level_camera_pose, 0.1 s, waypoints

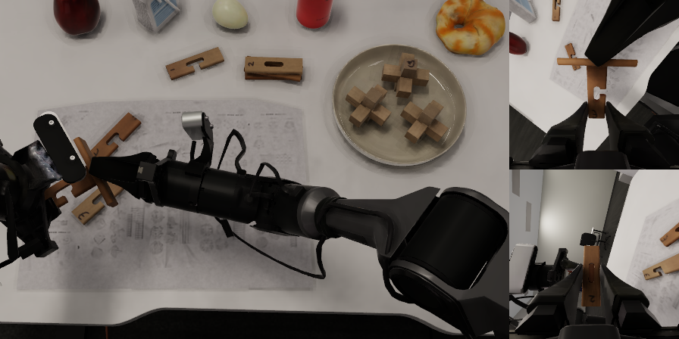R -174 690 274, -97 2 23, 7 98 21, 27. L -246 695 232, 7 97 22, 52 16 -84, 27. Camera 859, 1 93 37, 100 -1 0
R456672318403502523507598521027 L438674308507597522552516416027

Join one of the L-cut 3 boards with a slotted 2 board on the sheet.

R456672317402503519507598520015 L439674308508597522551515416015
